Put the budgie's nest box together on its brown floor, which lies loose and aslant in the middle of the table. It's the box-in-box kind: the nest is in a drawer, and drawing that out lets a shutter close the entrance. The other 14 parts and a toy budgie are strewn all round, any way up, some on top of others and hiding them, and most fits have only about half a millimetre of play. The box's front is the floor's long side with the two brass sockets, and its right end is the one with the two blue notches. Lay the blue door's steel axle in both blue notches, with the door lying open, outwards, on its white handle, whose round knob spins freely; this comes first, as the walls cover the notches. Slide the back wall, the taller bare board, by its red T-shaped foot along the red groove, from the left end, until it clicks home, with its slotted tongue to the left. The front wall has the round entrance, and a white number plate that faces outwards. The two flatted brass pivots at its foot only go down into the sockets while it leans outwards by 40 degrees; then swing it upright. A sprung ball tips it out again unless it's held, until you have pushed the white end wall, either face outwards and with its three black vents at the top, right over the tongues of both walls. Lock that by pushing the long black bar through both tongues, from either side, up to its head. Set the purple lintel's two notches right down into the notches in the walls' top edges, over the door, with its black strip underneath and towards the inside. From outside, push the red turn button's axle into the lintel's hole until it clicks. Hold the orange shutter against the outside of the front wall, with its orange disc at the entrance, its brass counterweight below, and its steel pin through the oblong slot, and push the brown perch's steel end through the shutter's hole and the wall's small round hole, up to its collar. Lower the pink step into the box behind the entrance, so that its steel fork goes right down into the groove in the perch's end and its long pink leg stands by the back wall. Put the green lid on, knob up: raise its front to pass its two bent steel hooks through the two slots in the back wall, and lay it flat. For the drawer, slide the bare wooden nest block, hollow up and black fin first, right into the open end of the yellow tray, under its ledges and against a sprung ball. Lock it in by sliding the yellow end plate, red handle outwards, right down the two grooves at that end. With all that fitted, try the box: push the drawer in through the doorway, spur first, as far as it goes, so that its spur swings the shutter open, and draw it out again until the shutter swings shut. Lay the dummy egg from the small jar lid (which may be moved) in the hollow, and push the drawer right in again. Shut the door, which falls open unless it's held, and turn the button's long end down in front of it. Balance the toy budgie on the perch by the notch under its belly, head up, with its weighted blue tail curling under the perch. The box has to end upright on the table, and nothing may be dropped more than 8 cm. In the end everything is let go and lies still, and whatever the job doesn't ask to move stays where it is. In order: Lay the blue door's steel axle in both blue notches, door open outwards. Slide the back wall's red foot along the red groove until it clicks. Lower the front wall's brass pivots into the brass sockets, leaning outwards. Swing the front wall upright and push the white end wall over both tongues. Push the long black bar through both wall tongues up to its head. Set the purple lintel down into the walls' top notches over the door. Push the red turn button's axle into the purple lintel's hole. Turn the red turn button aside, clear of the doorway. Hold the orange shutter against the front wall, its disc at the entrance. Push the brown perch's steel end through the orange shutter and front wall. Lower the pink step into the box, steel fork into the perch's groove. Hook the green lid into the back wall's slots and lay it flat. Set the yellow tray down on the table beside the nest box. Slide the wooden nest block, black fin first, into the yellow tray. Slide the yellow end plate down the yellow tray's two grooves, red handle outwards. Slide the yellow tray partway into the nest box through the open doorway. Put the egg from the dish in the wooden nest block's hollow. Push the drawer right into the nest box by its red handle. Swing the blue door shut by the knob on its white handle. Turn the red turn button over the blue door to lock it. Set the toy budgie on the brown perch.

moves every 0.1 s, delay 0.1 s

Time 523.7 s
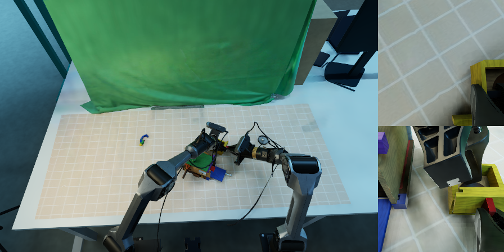C556 R544751383426551543546493588006 L529752391524586545589499455016

R500502498
R500502499
R501502499
R501502500
R500504499
R499505498
R499505498
R499505498
R499505498
R499505498
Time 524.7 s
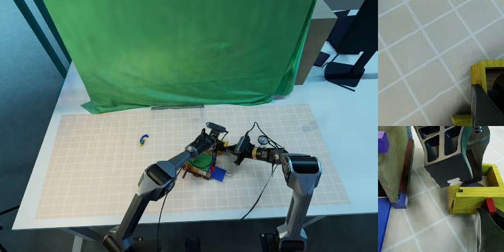C556 R544751383426551543546492588005 L528752391524586545589499455016

R499505498
R499504498
R499503498
R499502498
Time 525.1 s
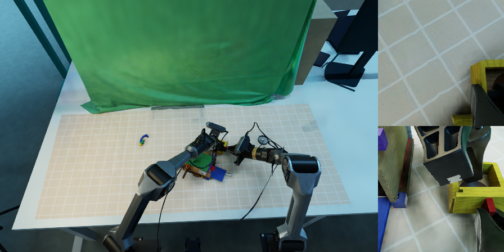C556 R544751383426551543546493588005 L528752391524586545589499455016

R499501499
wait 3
R499501498
R499501498499499500496
R499502498
R499504499
R499505500
R500507500
R500508500
R500507500
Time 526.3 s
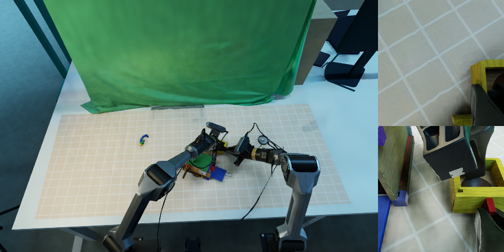C556 R543753383426551543547495588005 L528752391524586546589499454016

R500504500
hold
hold
hold
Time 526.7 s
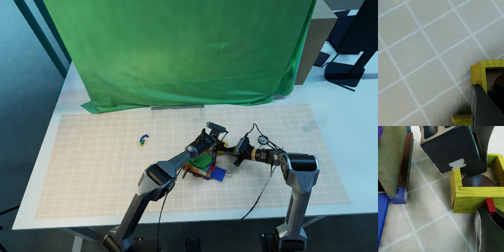C556 R543754383426552543547495588005 L529752391524586546589500454016

R500501500501499500519 L500500500500500500514
R500501500501499500519 L500500500500500500511
R501500501500500500513 L499500501500499500508
R504496504 L496500504
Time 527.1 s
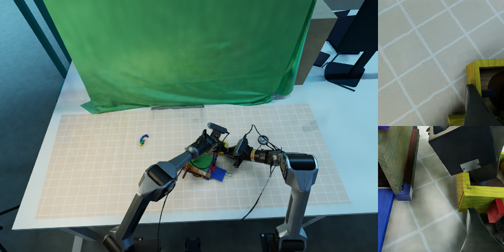C556 R542756381425552540544494590023 L530752390524586545588500453027

R504496504 L496500503
R503496504 L496500503
R503496504 L496500503
R503496503 L496500503
R502497503 L497500503
R502497502 L497500503
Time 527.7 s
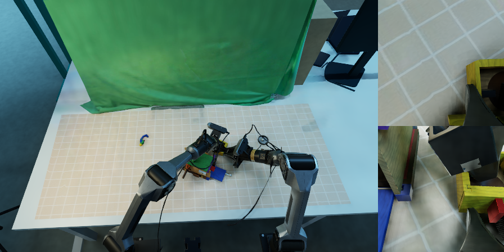C556 R542756381425552540545495589023 L530752390524586545589499454027

R502497502 L497500502
R501498502 L497500502
L498500502
L498500502
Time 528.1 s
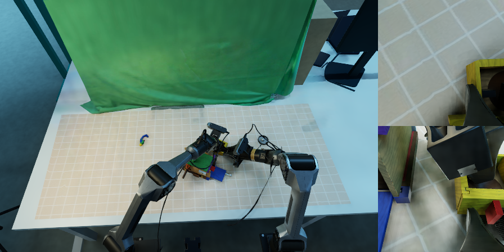C556 R542755382425551541545495589023 L530752390524586545589499454027

L498500501
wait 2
R507496497500500500540 L498491498
R514490493501500501540 L497481495
R519486490500499501540 L495472494501499501500
